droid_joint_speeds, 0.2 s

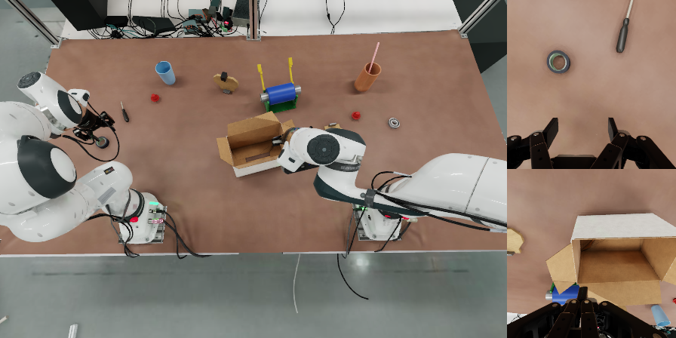R joints 27 -30 44 -150 -9 145 -115, 218 -99 271, 49 12 -86, -23 97 0, 1. L joints 37 -29 -16 -166 -11 136 -6, 299 658 154, -1 -1 -100, 61 -79 1, 75. Camera -151 9 1051, 30 1 -95, -1 -100 -1

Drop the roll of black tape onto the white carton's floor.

[0.00, 0.00, 0.00, 0.00, 0.00, 0.00, 0.00, 0.99, 0.27, 0.33, 0.03, 0.18, 0.13, 0.18, -0.29, 0.16]
